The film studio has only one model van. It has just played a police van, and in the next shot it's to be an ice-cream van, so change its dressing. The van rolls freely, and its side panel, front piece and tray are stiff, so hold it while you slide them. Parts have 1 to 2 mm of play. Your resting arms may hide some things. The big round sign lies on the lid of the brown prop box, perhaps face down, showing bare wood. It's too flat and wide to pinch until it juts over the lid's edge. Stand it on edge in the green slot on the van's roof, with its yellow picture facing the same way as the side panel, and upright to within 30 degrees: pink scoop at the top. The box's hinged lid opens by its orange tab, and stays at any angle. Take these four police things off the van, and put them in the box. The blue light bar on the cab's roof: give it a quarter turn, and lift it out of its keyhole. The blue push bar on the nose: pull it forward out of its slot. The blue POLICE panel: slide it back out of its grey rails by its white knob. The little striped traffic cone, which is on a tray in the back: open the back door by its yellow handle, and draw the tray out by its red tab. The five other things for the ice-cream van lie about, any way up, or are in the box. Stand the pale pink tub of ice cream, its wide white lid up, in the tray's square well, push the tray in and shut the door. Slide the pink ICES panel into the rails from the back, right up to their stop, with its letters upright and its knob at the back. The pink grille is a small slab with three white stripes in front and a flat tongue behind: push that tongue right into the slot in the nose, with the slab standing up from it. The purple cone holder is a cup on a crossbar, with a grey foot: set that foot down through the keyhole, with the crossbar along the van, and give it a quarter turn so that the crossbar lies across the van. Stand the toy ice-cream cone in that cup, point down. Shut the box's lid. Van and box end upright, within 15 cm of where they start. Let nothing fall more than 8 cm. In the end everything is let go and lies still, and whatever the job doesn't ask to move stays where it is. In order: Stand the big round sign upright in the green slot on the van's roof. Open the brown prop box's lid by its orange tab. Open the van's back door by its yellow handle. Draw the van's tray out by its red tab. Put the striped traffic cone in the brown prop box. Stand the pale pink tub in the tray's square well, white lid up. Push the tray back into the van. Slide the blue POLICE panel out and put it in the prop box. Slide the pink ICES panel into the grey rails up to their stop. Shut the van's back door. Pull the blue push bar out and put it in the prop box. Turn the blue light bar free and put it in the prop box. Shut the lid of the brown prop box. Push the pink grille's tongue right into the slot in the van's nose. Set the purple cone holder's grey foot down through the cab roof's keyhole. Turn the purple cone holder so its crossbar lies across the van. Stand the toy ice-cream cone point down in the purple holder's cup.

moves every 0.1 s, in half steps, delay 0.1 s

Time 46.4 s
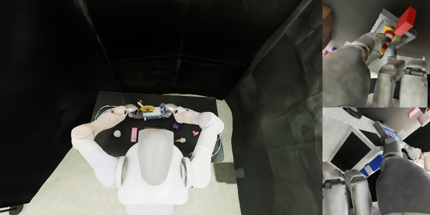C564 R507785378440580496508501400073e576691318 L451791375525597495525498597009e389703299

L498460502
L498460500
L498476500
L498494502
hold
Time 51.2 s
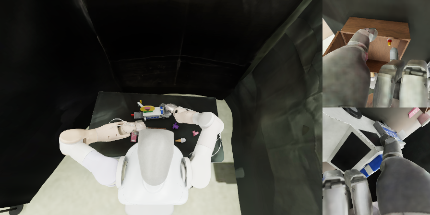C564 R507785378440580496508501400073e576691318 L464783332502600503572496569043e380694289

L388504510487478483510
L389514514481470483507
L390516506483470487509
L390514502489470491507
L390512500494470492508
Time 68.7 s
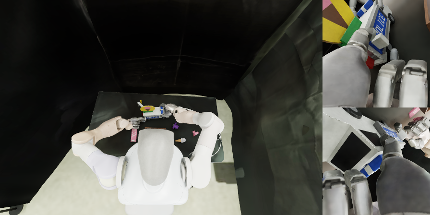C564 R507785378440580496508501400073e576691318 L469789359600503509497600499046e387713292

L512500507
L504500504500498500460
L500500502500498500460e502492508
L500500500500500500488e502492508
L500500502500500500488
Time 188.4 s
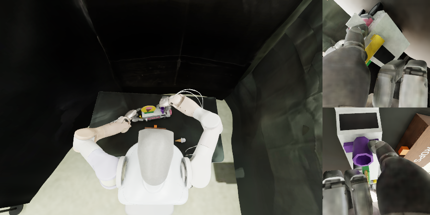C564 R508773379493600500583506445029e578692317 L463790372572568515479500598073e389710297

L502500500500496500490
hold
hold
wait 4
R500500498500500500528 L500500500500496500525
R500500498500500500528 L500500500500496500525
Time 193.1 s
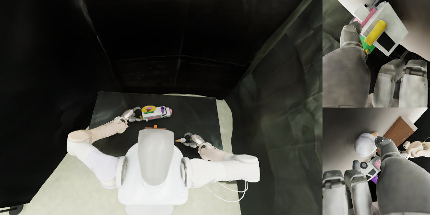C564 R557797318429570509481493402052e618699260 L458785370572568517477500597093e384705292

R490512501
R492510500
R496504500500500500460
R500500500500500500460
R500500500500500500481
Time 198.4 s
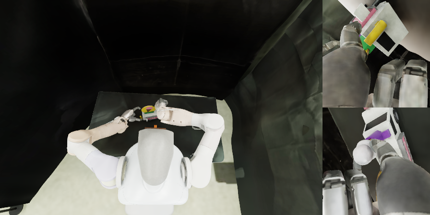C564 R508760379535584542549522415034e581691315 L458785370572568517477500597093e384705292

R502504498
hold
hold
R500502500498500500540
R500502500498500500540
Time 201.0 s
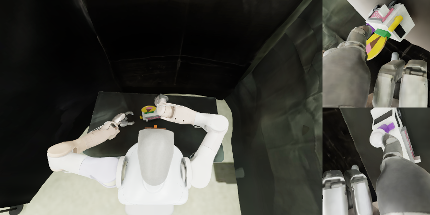C564 R508745379535584541549521415076e584689313 L445769355572567518476500597061e373694272

hold
hold
hold
hold
hold
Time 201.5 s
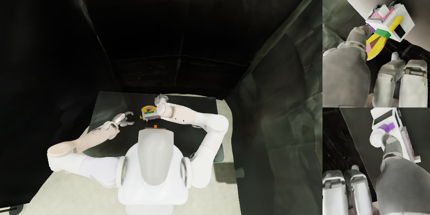C564 R508744379535584541549521415076e584689313 L445770355572567518476500597061e373694272

hold
hold
hold
hold
hold
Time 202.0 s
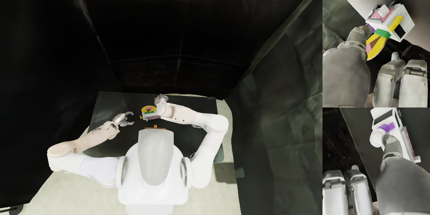C564 R508744379535584541549521415076e584689313 L445770355572567518476500597061e373694272

done
